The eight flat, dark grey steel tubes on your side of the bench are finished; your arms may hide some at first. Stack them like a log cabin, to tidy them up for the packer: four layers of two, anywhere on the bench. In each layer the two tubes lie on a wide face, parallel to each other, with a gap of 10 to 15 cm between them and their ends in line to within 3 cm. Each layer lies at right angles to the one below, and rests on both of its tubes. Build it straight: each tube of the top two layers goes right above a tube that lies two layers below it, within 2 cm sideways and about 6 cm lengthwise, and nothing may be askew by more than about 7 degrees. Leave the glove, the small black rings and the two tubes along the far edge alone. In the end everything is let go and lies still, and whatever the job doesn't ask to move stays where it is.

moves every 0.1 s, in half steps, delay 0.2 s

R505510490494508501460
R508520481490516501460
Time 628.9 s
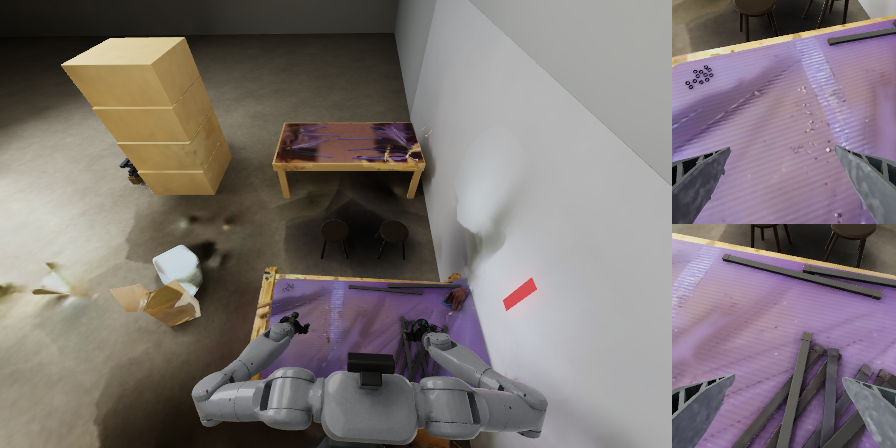C550 R592831350483583554597504524082e632726264 L451829359519583553595498468083e407729270

R511536467484526501473
R514546459478532504493
R518554450474536504500
R520556448474540504500
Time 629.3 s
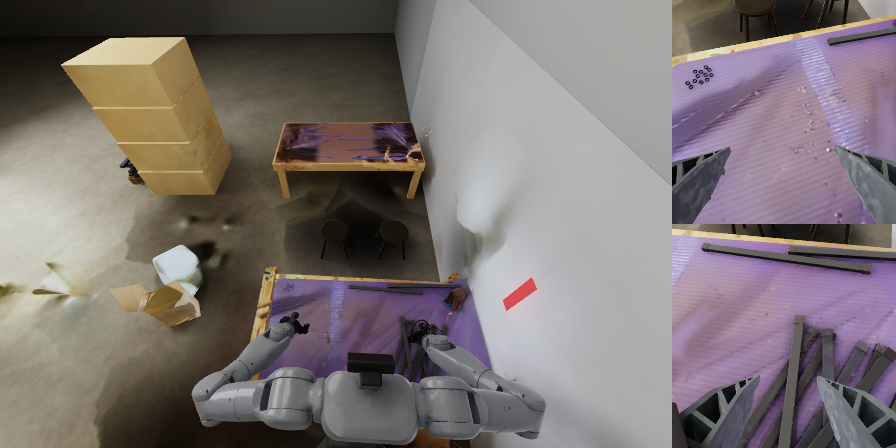C550 R594834347489586550599506512043e632728264 L451829359519583553595498468083e407729270

R517560446474542504500
R519560446472542502500
R519560446472542502500
R518558448474542504500
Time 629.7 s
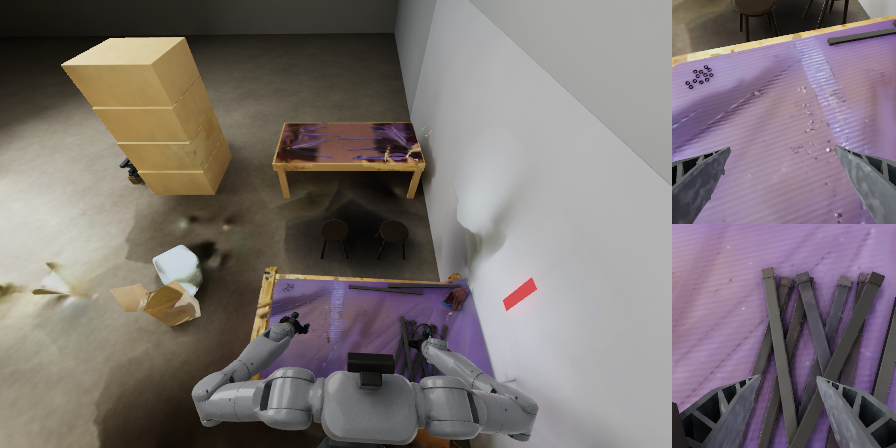C550 R599846336498594534598508483043e629733263 L451829359519583553595498468083e407729270

R516554452476538504500
R514550457478534504500
R509536469484526503500
R506526481488518501500
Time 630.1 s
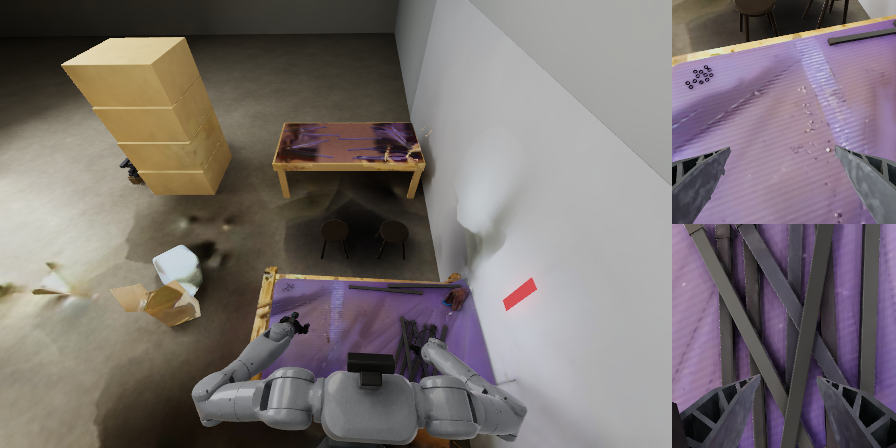C550 R603857325504599515589504454043e624740262 L451829359519583553595498468083e407729270

R503512494494510501500
R498504502
R498498504
hold
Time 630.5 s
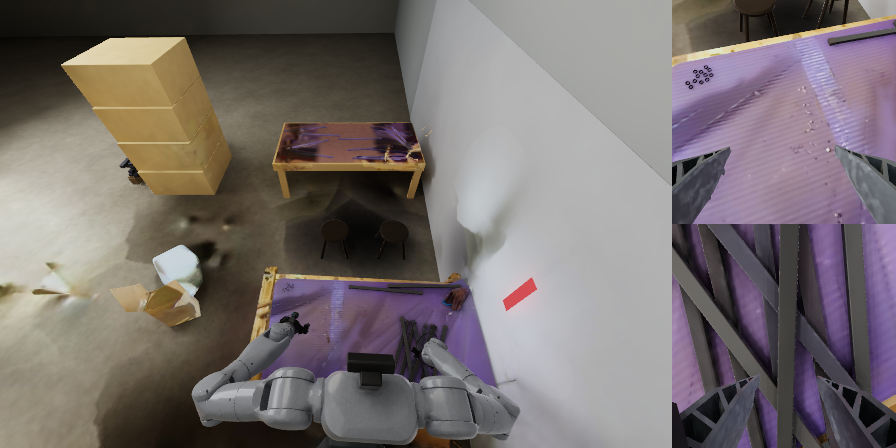C550 R605863320504600505582500442043e620744263 L451829359519583553595498468083e407729270

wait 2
R500532504492500505500
R498562504487500511500
R496570504487502511500
R494564505489502507500
R494542505494500505500
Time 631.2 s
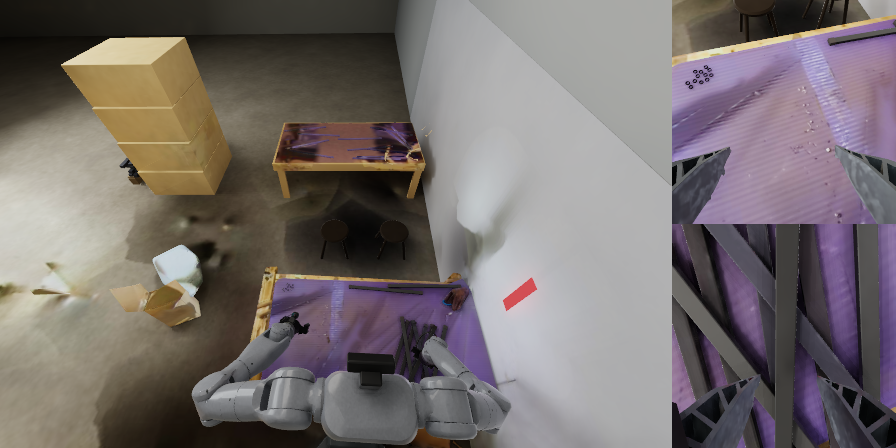C550 R606870320499600499581500442043e616748267 L451829359519583553595498468083e407729270

R492522505
R498508502500500500460
R500504500500500500460
R498502500500500500471
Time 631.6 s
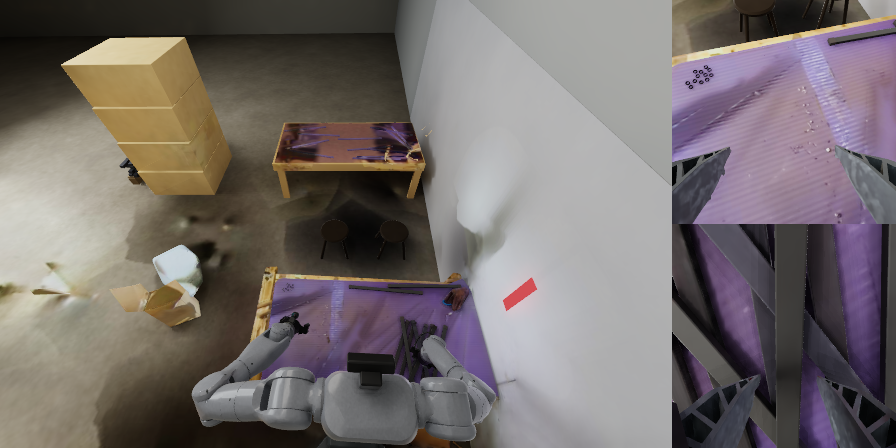C550 R605877321497600496581500441036e610752273 L451829359519583553595498468083e407729270

R498502498500498500482
R498502498500498500482
R500502500500500500482
R500486500
R498472500
R484456505
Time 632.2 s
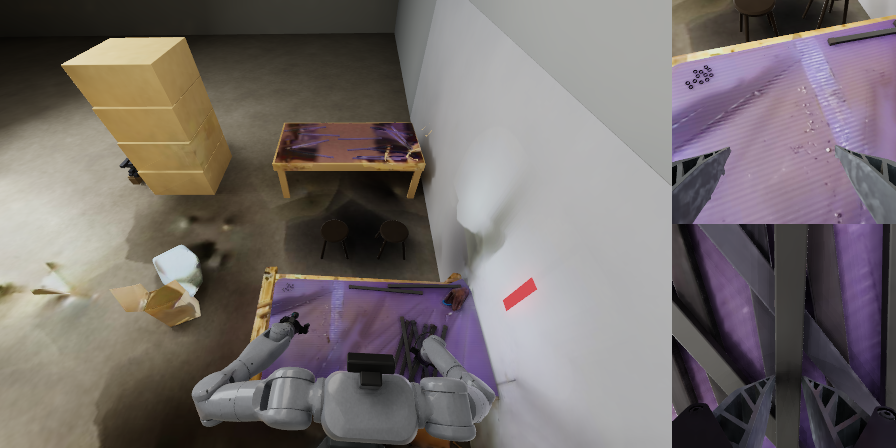C550 R605877321497600496581500441019e610753273 L451829359519583553595498468083e407729270

R471448509502500502490
R426460522505502506490
R398478531506506505490
R367490536507506509490
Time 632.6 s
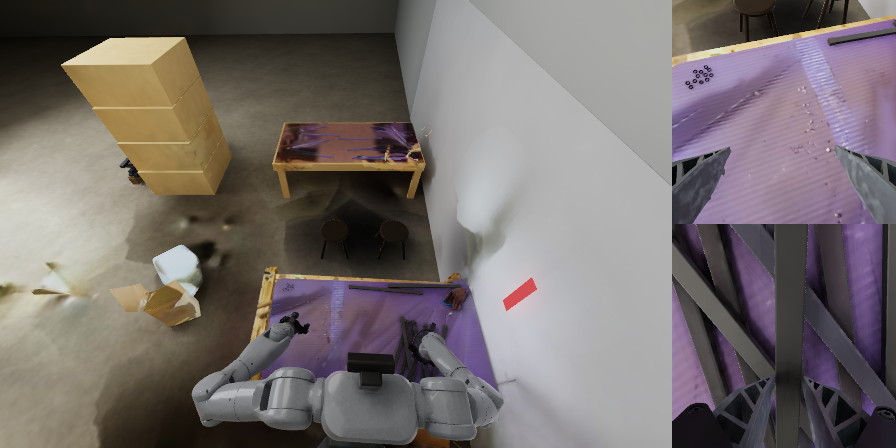C550 R600869323496600496580501441019e613751270 L451829359519583553595498468083e407729270

R356494535507506511490
R354496535507506511490
R352496533509506511490
R352498529509504511490
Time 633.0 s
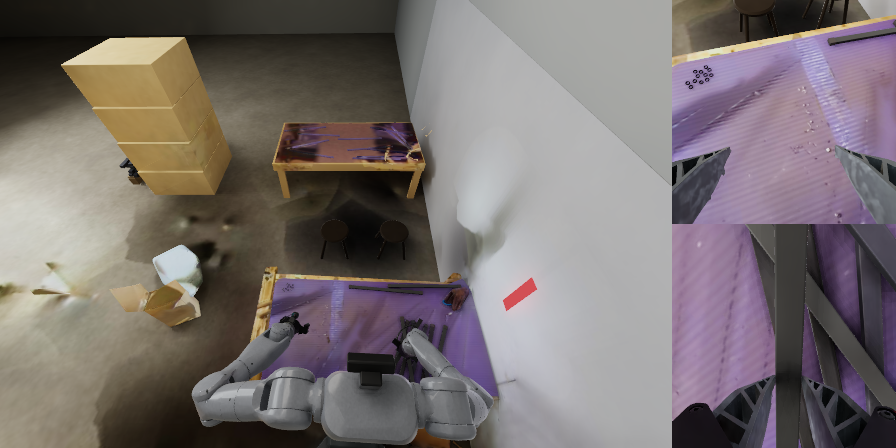C550 R577867329492600501577507437019e607755270 L451829359519583553595498468083e407729270

R354498525507504511490
R355504523507506509490
R355508521507506509490
R353512515507506511490
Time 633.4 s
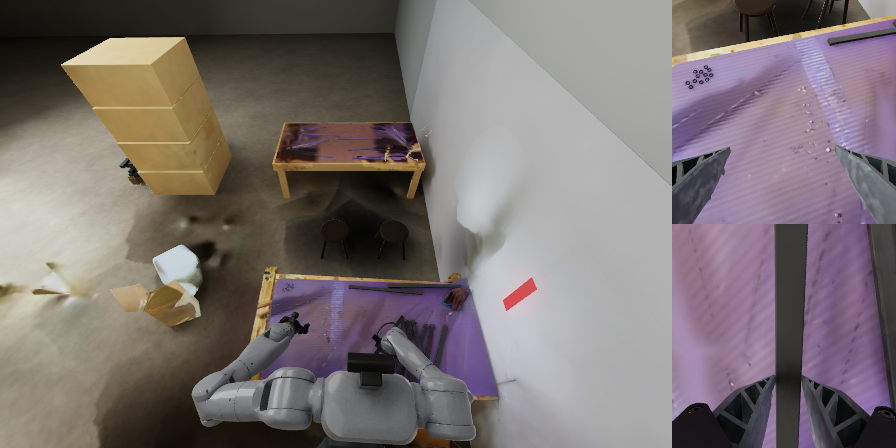C550 R550867335486599508573515434019e594761273 L451829359519583553595498468083e407729270

R355516515507506511490
R366522510505504510490
R376524507505504508490
R408520504505502506490
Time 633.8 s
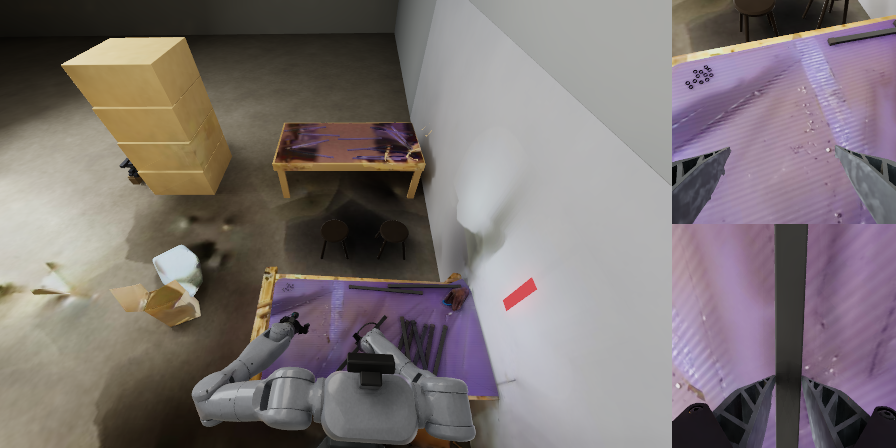C550 R527870338481597513569522431019e580765277 L451829359519583553595498468083e407729270

R432514502503500506490
R468508503
R486500503
R496498502
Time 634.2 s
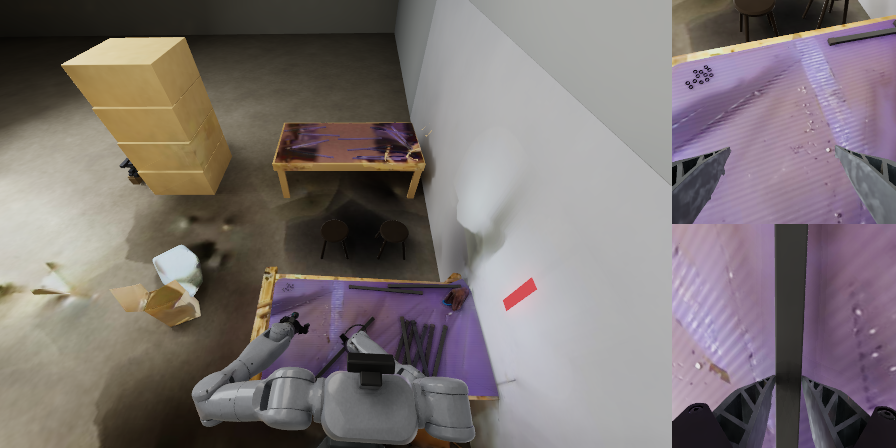C550 R509874338477596515566527430019e565765281 L451829359519583553595498468083e407729270

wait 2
R498514502
R498530502
R500534500
R498528500
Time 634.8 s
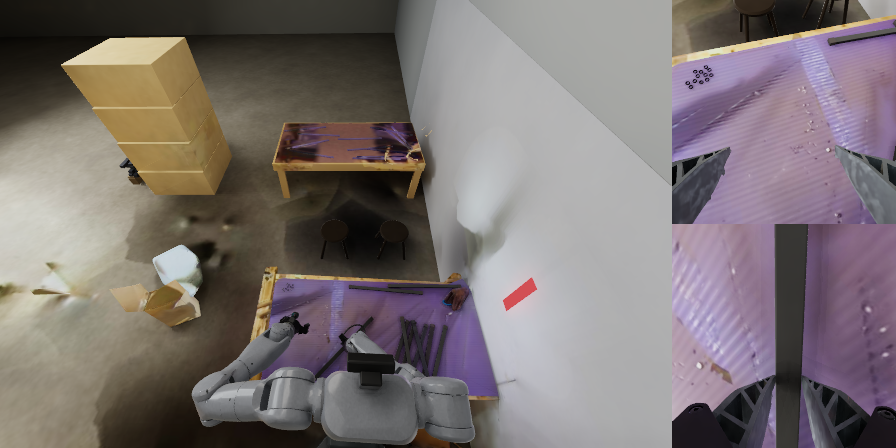C550 R507876339477596516566528430019e562765283 L451829359519583553595498468083e407729270

R496516500
R496508500
R496502500502500500514
R498500500500500500514
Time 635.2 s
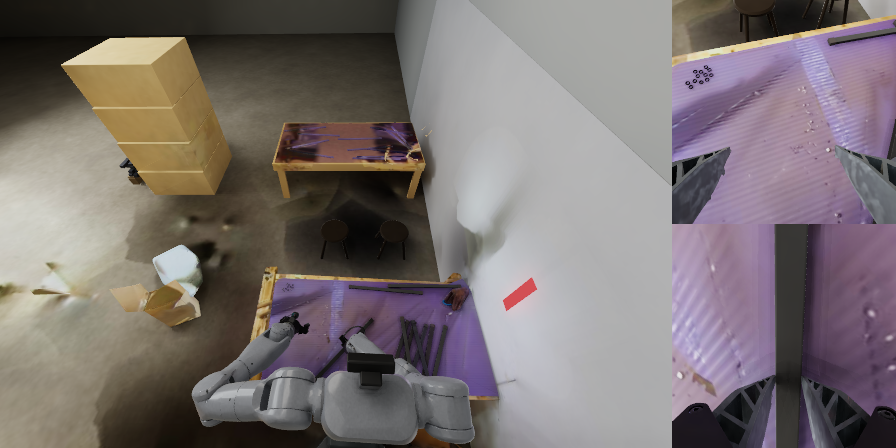C550 R508881339477596516566527430019e557763286 L451829359519583553595498468083e407729270

R496500498500500500512
hold
hold
hold
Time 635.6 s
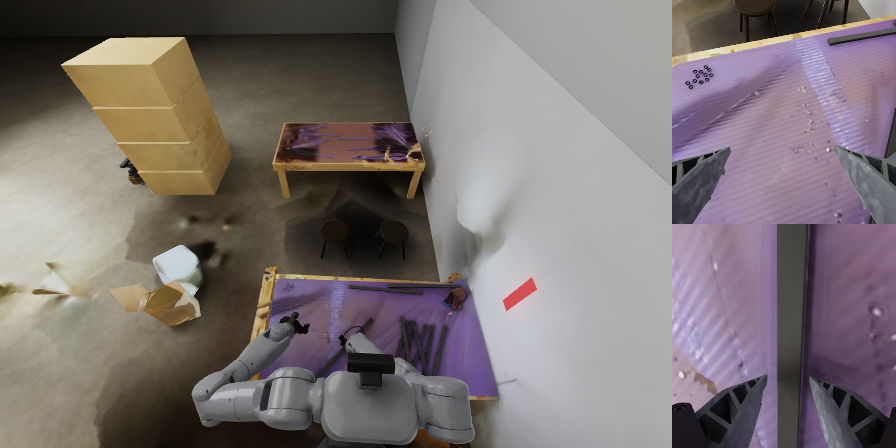C550 R507881339477596516566528430032e557763286 L451829359519583553595498468083e407729270

hold
R502486500
R502470500
R510446497500498500510
R520430494500496498510
R567440490501486494506
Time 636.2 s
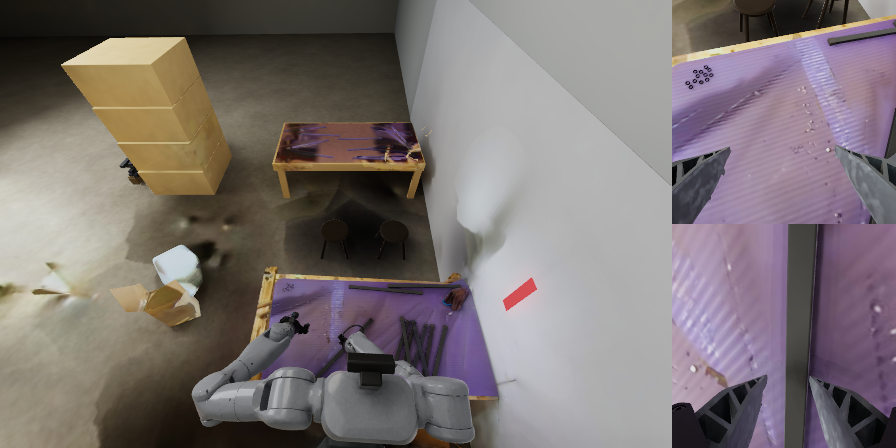C550 R506877339477596516567527431034e561764284 L451829359519583553595498468083e407729270

R609458481501474490500
R648484473501468484500
R654492473501466484500
R658498472501466484500
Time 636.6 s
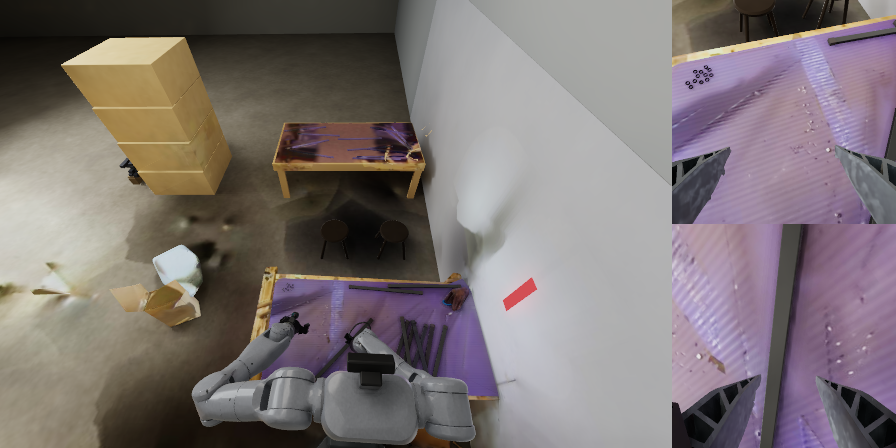C550 R516866337479597514574525438041e576766277 L451829359519583553595498468083e407729270

R656500474500466482500
R654502475500466482500
R652502475501464484500
R656500474500466482500
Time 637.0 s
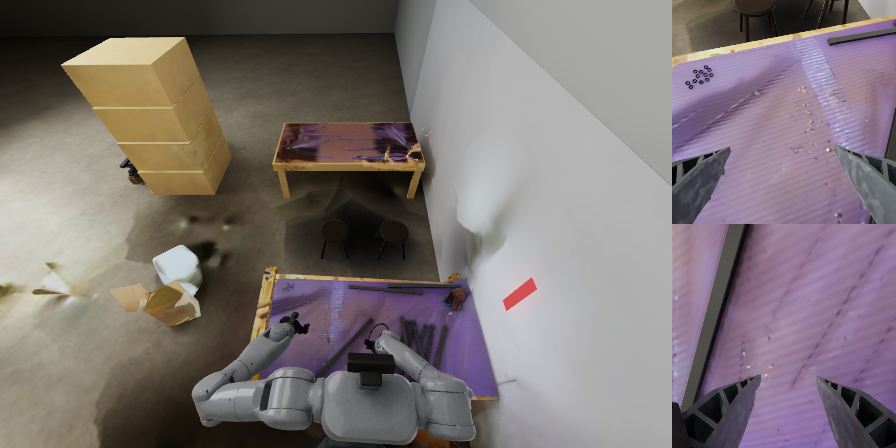C550 R548865331486599510591516462041e599759273 L451829359519583553595498468083e407729270

R656500474500466482500
R643498478499468484500
R633498478499472484500
R599498487501480488500
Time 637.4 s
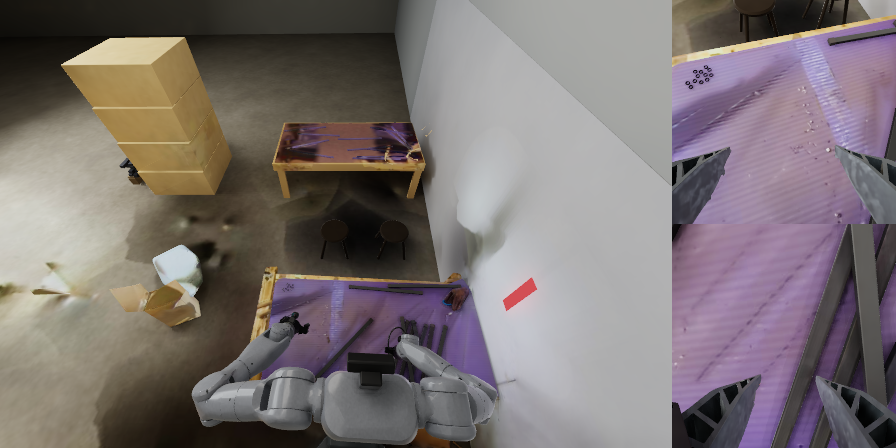C550 R575865326494600507599507486041e613751272 L451829359519583553595498468083e407729270

R573500488499486492500
R538498495500492496500
R518498498
R504500502
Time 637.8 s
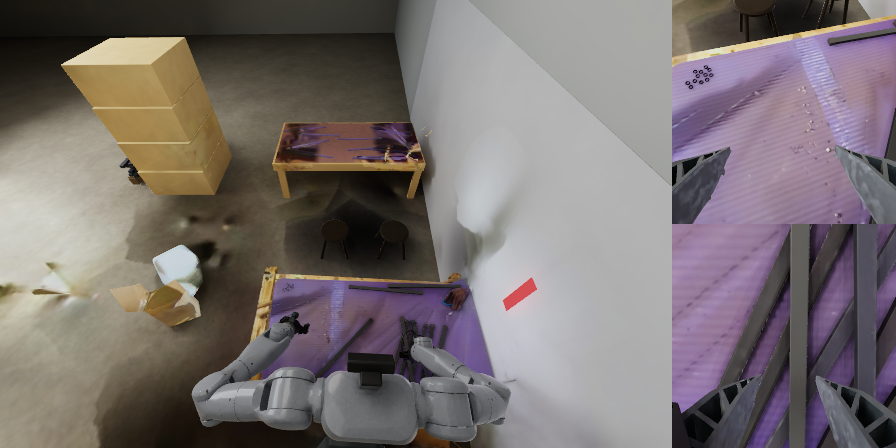C550 R592865323499600507600501500041e620744272 L451829359519583553595498468083e407729270

hold
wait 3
R502532502
R502564502
R498572500
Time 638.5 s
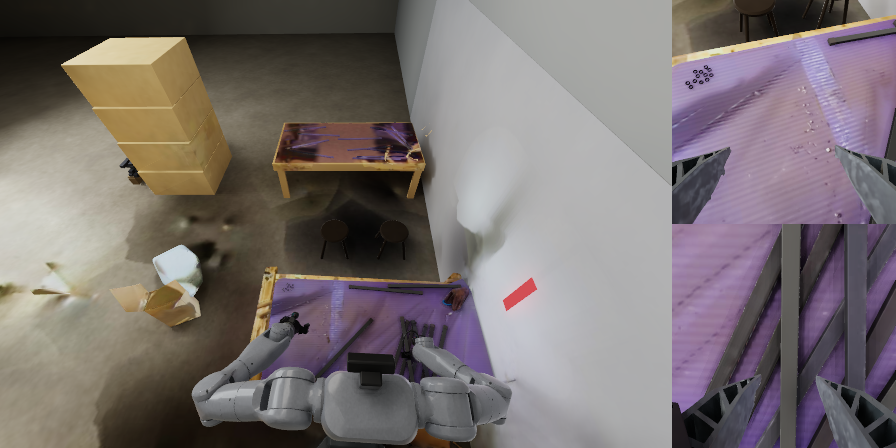C550 R593865324500600507600500500041e620744272 L451829359519583553595498468083e407729270

R494566503
R496542502
R494522501
R496508502500500500460
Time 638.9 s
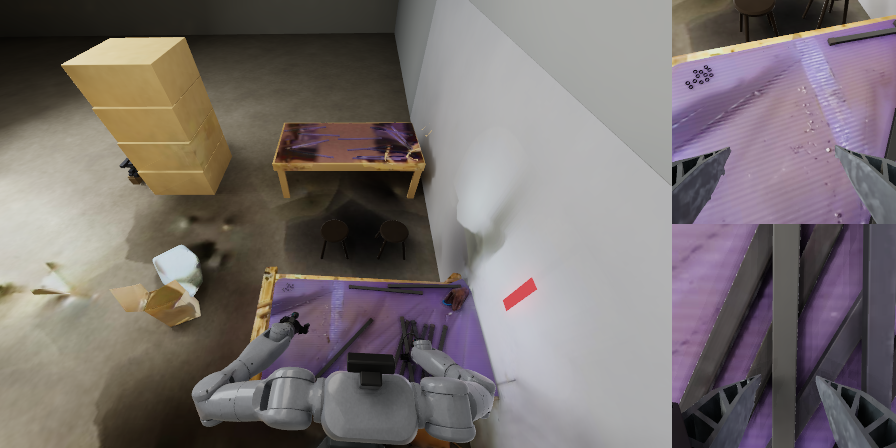C550 R594879324500600507600500501041e612751276 L451829359519583553595498468083e407729270

R498502502500500500460
R498500502500500500472
R500500500500500500482
R500500500500500500482
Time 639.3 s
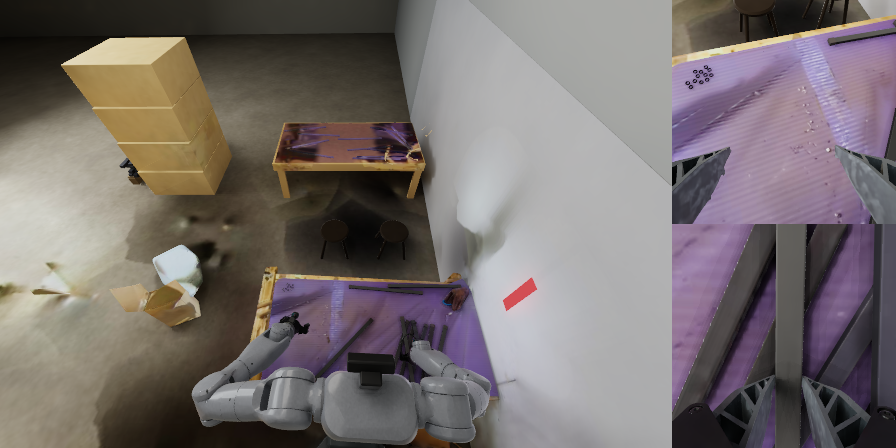C550 R594880324500600507600500501019e610752277 L451829359519583553595498468083e407729270

R500500500500500500482
R500488500
R500474500
R489456517500508500490
R481446534500516500490
R438458570502534502490
